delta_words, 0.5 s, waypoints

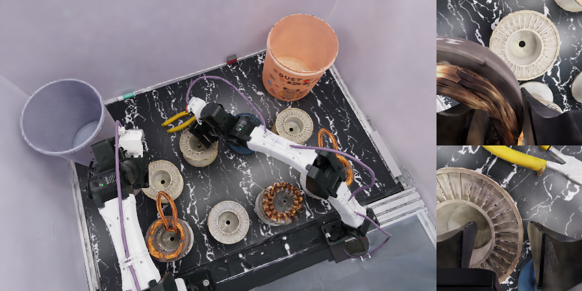R -48 957 362, -58 73 36, 55 2 84, 59. L -228 821 171, 2 90 43, 100 -2 -2, 34. Camera 1045, 0 95 31, 100 0 0

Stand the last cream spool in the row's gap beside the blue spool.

R right 8 up 50 near 3 tipaway 3 tipleft 3 open 1 L left 1 tipaway 0 close 34
